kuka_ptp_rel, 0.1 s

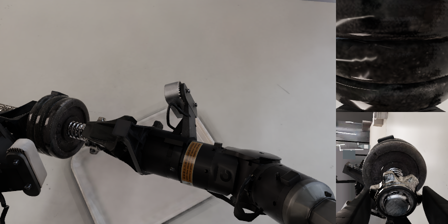R joints 31 106 -54 -54 -48 113, 298 99 175, 25 94 -25, 9 -28 -96, 53. L joints -5 85 -15 23 -51 63, 340 221 141, 89 -31 -32, -38 -14 -92, 23. Camera 92 -18 647, 48 5 -88, 11 -99 0

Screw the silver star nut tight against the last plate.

R: PTP_REL {A1 0.13, A2 0.02, A3 0.21, A4 0.63, A5 0.02, A6 -13.34}
R: GRIP(68.1)
L: PTP_REL {A1 0.10, A2 0.08, A3 0.02, A4 0.15, A5 -0.17, A6 -0.26}
L: GRIP(0.0)
